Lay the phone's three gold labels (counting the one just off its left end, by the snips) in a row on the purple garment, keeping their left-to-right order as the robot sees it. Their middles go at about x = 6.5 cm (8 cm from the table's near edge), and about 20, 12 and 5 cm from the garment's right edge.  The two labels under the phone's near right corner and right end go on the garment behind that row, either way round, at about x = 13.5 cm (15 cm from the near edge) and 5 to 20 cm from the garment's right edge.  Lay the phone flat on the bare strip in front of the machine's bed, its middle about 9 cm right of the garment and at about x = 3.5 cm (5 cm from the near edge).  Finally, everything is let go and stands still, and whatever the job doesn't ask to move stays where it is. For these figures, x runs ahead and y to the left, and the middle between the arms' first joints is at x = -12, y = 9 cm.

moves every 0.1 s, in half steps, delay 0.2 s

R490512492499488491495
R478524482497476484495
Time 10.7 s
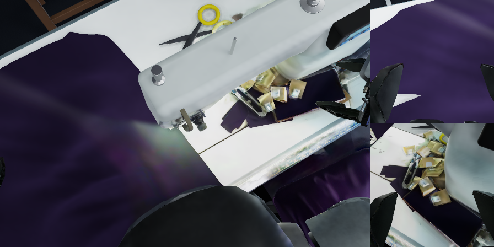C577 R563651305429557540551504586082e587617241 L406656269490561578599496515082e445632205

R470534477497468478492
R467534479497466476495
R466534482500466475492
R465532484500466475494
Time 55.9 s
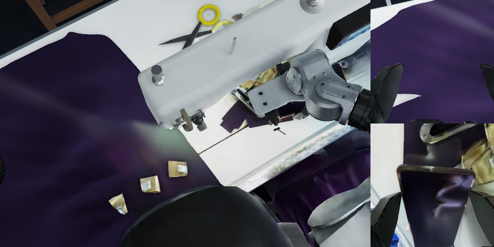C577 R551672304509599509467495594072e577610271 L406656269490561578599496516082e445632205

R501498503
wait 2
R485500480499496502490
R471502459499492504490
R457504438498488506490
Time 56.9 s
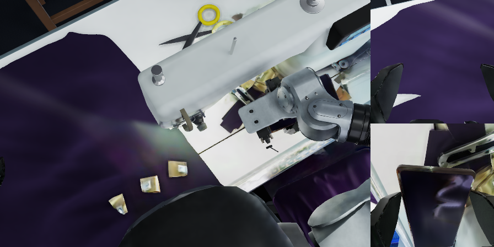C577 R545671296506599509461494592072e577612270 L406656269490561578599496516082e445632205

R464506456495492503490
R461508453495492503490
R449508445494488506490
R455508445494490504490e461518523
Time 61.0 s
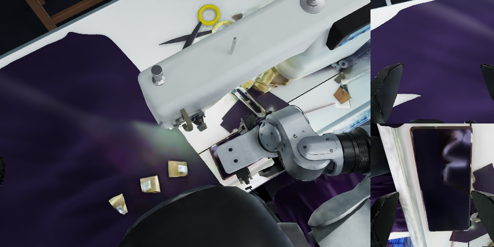C577 R531671277487599496463499593078e576619267 L406656269490561578599496516082e445632205

R522492524499510508500
R521492526501510509495
R523492526501512509495
R529492528501514511500
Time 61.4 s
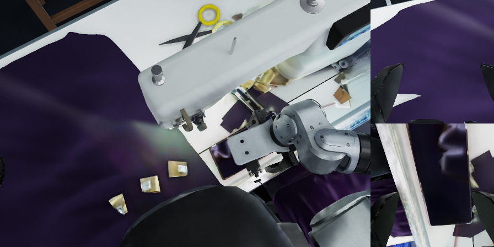C577 R535670278483598495468500595077e580617262 L406656269490561578599496516082e445632205

R530494531501514511500
R532494536500516513500
R532494536499516515500
R539494536499518515494
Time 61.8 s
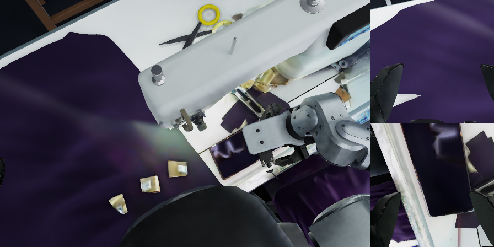C577 R540670282476597495477500597074e584615256 L406656269490561578599496516082e445632205

R541494535499518516494
R544496538499522516494
R546496538501524517500
R548496539501526517500
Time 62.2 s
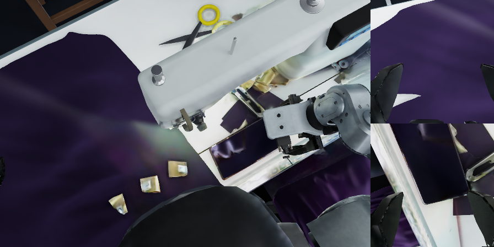C577 R546670286468594495486500599068e586615252 L406656269490561578599496516082e445632205

R551496538499528515500
R552498540499530515494
R554498541499532515494
R553498545502536513494
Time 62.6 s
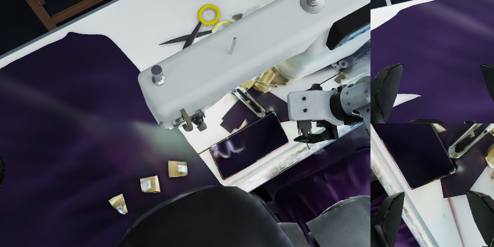C577 R553671292458591500501500600065e586616249 L406656269490561578599496516082e445632205

R555498545504540514500
R556498548504544512495
R557498550504546512500
R557498550505546510495
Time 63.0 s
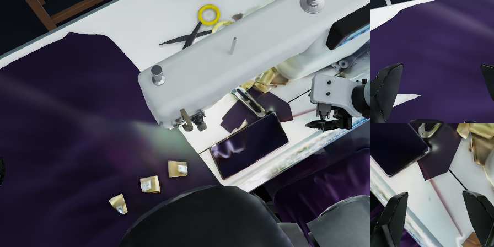C577 R563672299451587511525501597057e585618249 L406656269490561578599496516082e445632205

R556500548506548508500
R554500547504548506500
R554500547504548506500
R538500532503532505500
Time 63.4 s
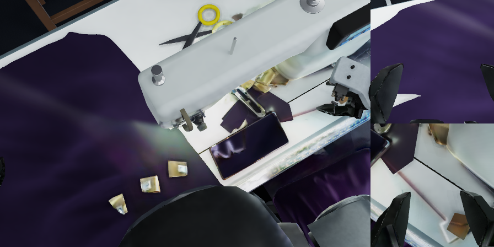C577 R571673308452584526549501587052e584620251 L406656269490561578599496516082e445632205

R535500526503530503494
R535498528503530503494
R534498530503532503500
R527498520501522503500
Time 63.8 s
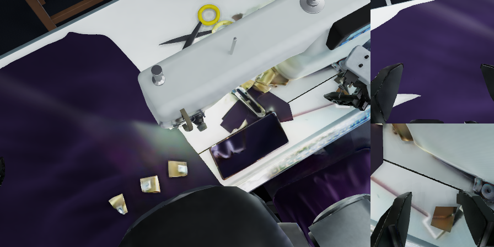C577 R575673312455582535563501578049e582622253 L406656269490561578599496516082e445632205

R524496516502518501500
R522496516504518501500
R522494518504518501500
R520494517504516501500
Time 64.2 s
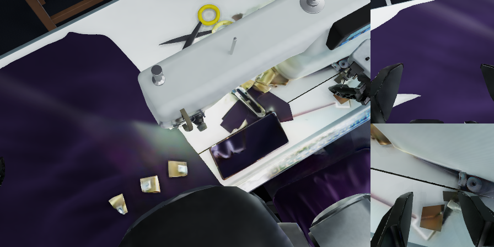C577 R579674316460582541573501569047e581622255 L406656269490561578599496516082e445632205

R520494517502516501500
R522494516504516501500
R519494513502514501500
R516494509502510501500
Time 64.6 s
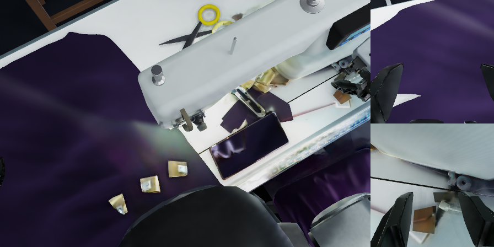C577 R581674318462581545577501563047e580623256 L406656269490561578599496516082e445632205

R509494505
R509492505
R506492506
R506492506
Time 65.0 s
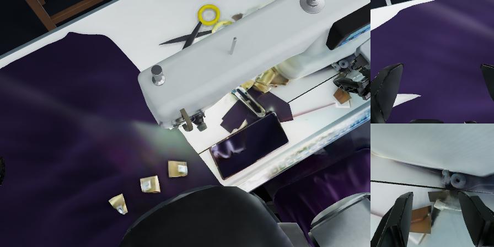C577 R582675319464581546580502560047e580623257 L406656269490561578599496516082e445632205

R505492504
R505494504
R504496501
hold
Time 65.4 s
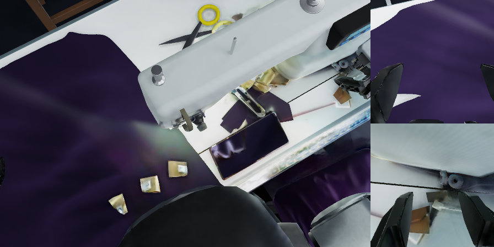C577 R583674319464581547581501559047e580623257 L406656269490561578599496516082e445632205

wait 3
R500514500
R501524503
R502528501
R502530494498500499495
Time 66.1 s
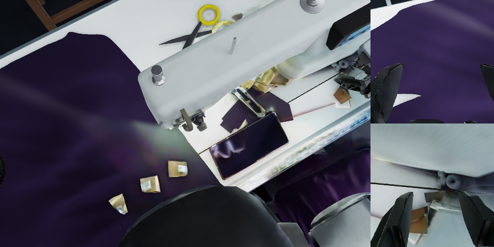C577 R583674320464580549581501559047e580623258 L406656269490561578599496516082e445632205

R500528494
R497526495
R497522495
R499520491
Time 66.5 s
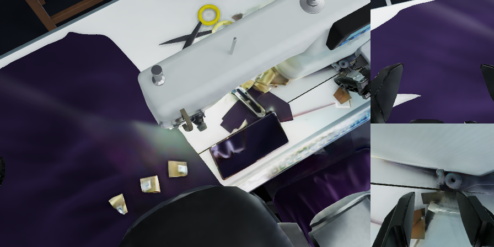C577 R583678320464580549581501559043e578624260 L406656269490561578599496516082e445632205

R501520490
R502522488
R499516491
R496512492
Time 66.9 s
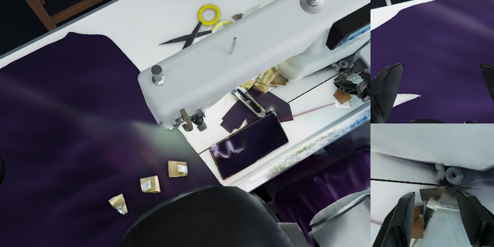C577 R584680319465580549581500559043e577624260 L406656269490561578599496516082e445632205

R493508496
R494508494
R494508494
R495508496
R497508495
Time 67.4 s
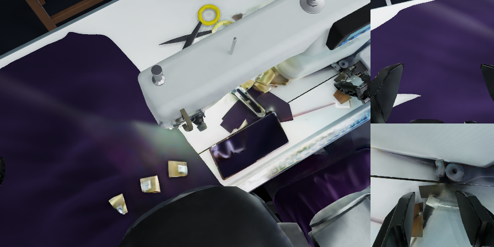C577 R584681319464580549581500559043e577624261 L406656269490561578599496516082e445632205

R497508495
R498506493
R499506496
R499506496
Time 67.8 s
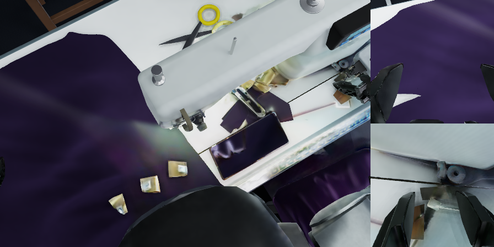C577 R584681319464579549581500559043e577624261 L406656269490561578599496516082e445632205

R499506496
R499504496
R499504496
R499504497
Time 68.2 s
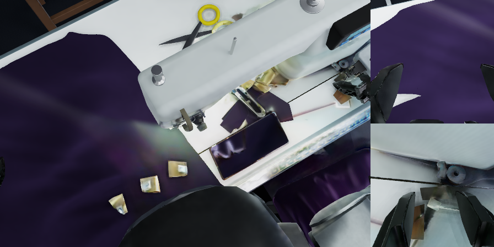C577 R584681319464579549581500559043e577624261 L406656269490561578599496516082e445632205

R499506496
R499506496
R499504496
R499506496
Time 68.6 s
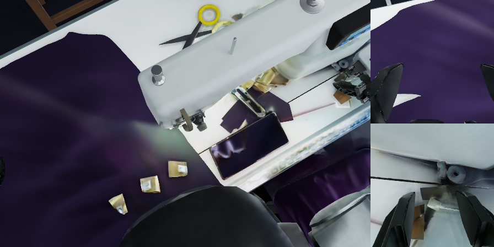C577 R584681319464579549580500559043e577624261 L406656269490561578599496516082e445632205

R499504496
R499506496498502499460
R499506496498502499460
R503504499498502499471
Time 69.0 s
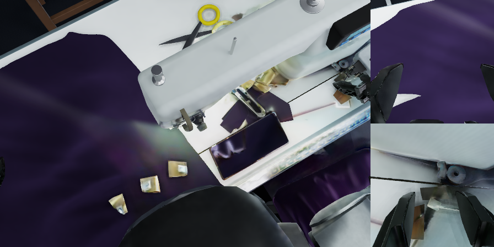C577 R583681319463579548580500560029e577624261 L406656269490561578599496516082e445632205

R503504497500502500471
R504506495498502499471
R499498504
R496492511
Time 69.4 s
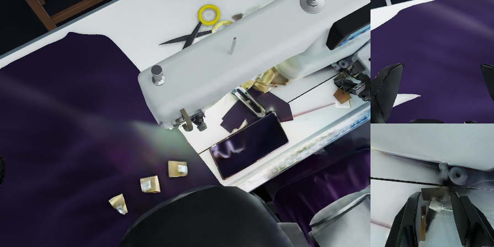C577 R583681319463579548580501560029e577624261 L406656269490561578599496516082e445632205

R499482510
R500470506
R501456504
R501442511506500502490
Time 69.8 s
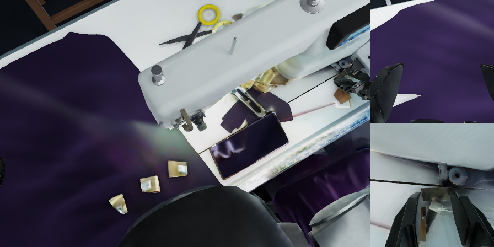C577 R584681319465581546581502559029e577624261 L406656269490561578599496516082e445632205

R499450516508500501490
R499466516508500501490
R499478515508500501490
R502482513506500500490
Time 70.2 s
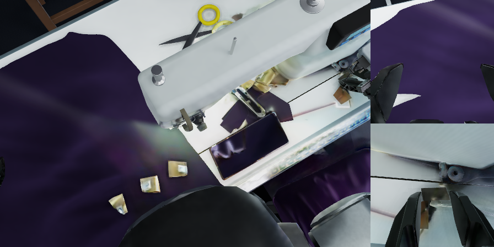C577 R584676318465582545581502558029e580623257 L406656269490561578599496516082e445632205

R502482513506498500490
R503484511506500500490
R501486511
R501490509
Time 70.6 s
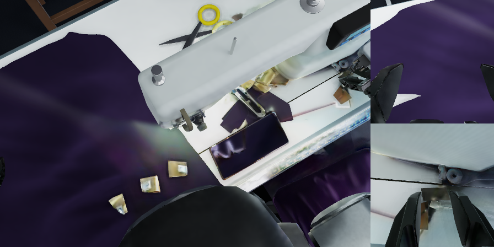C577 R584675318465581546581502558029e580622257 L406656269490561578599496516082e445632205

R501496504
hold
hold
hold
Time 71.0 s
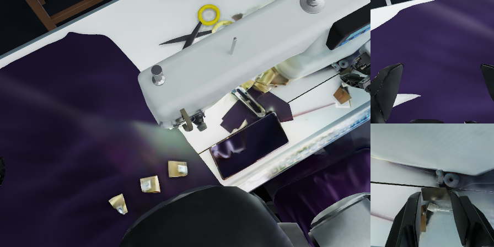C577 R584674319465580548581501558029e580622257 L406656269490561578599496516082e445632205

R489496494502496501490
R477494486502492501490
R465492480503490503490
R459492478503490505490
R453490476504490506490
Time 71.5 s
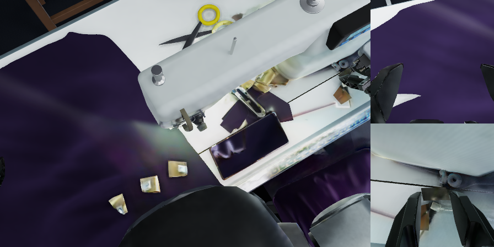C577 R582673318464580547579500561029e581622255 L406656269490561578599496516082e445632205

R451490475505488504490
R448490472504486506490
R447490470504486506490
R442490466504486506490
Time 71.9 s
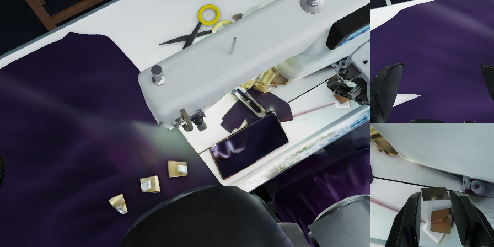C577 R573671313458578546574500567029e582624248 L406656269490561578599496516082e445632205

R439490463504484506490
R431490460504482506490
R426494455504482506490
R447498468503488505490
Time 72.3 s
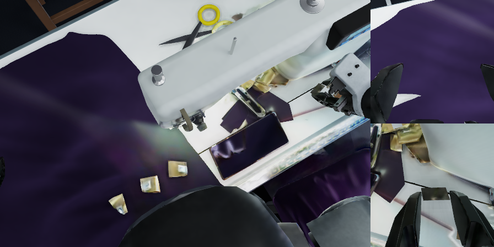C577 R565670308452576544568500573029e583624243 L406656269490561578599496516082e445632205

R449500469503488505490
R443502462503484505490
R442502458503484505490
R438502458503484505490
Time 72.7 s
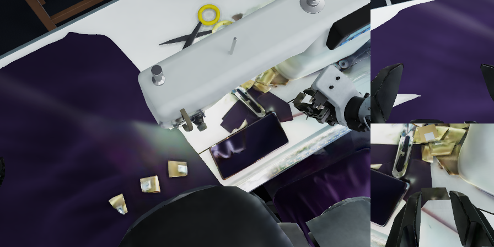C577 R554669302446573541561501579029e582625238 L406656269490561578599496516082e445632205

R432502457504482506490
R426502450504480506490
R449502464503486505490
R447500463503486505490
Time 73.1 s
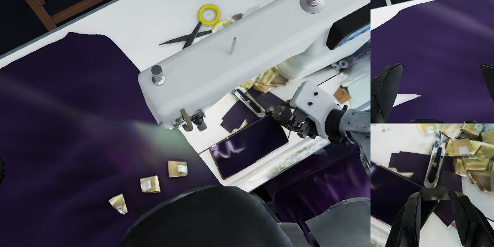C577 R543669295439570537552501585029e581626235 L406656269490561578599496516082e445632205

R438502458502484507490
R425502448502480507490
R445502461501486504490e498500493
R445502461501486504490e497500495
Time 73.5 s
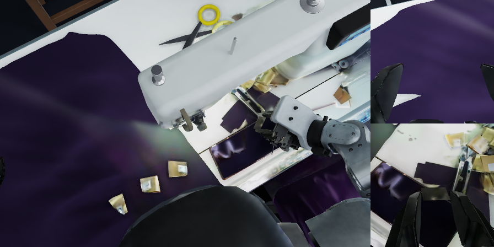C577 R534669289434568532544500590029e580627232 L406656269490561578599496516082e445632205

R437502454500484506490
R432500452499484508490
R428500451499482508490
R424500450499482508490
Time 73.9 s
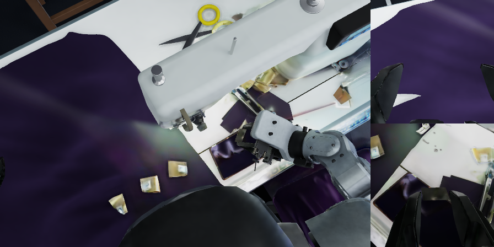C577 R524669283430566527535500594029e579628232 L406656269490561578599496516082e445632205

R437500456499484508490
R435498453499484508490
R430498452499482508490
R437496456499484508490
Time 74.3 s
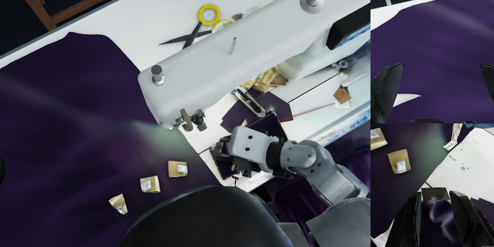C577 R513669276425563519525500597029e576631233 L406656269490561578599496516082e445632205

R437498454499484508490
R430498450499482510490
R437496454499484510490
R438500452497484508490
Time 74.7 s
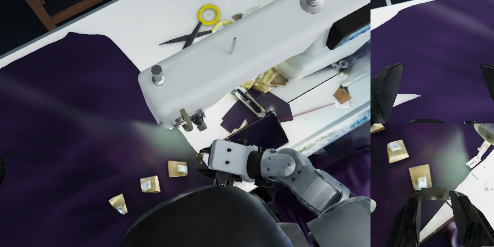C577 R503669271421560514516499599029e574634235 L406656269490561578599496516082e445632205

R430498450497482508490
R432498452497482508490
R428500455496484505490
R420498461496486507490
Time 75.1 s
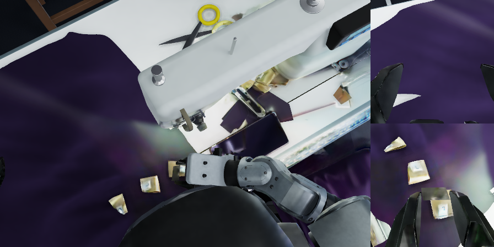C577 R493669265418557506507499600029e568638238 L406656269490561578599496516082e445632205

R423496466496488505490
R427500480497494503490
R422500495
R431498498
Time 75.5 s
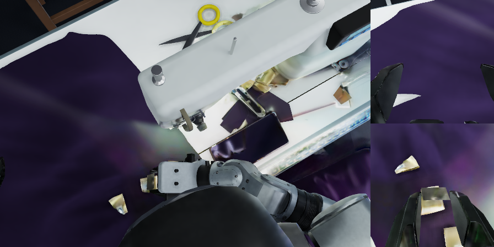C577 R481669262417555501500499600029e559642242 L406656269490561578599496516082e445632205

R438500503496502499490
R441498506
R442496508497504501490
R464496501
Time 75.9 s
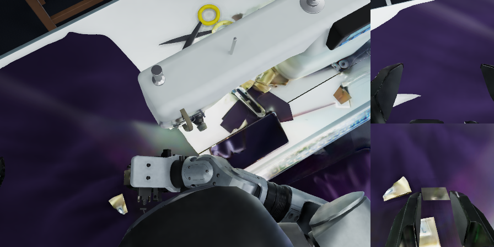C577 R469670264417555501502500600029e549644246 L406656269490561578599496516082e445632205

R470502496
R470504496
R464502494501498504490
R467498491
